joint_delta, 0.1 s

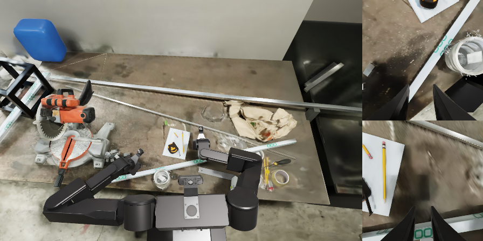R joints -49 24 78 -103 -44 -74 74, 448 -93 118, 42 0 -91, 0 -100 0, 21. L joints 25 -76 -51 124 65 1 -52, 304 278 166, 31 -30 -90, -70 -71 0, 33. Camera -134 36 1385, 52 -1 -86, -3 -100 -1

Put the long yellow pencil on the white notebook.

done
